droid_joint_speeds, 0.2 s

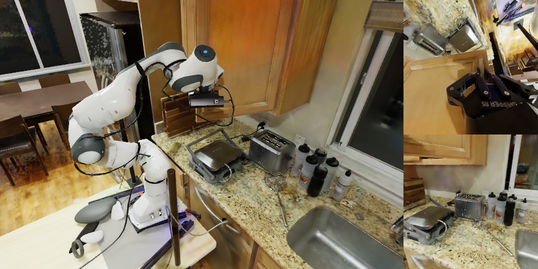R joints -2 -60 -20 -130 18 87 -67, 265 -41 610, 36 50 -79, -82 57 -1, 15. Camera -319 -803 1060, 51 67 -55, 80 -60 0

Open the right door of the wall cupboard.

[0.17, 0.15, -0.34, 0.24, -0.17, -0.22, -0.37, 1.00]
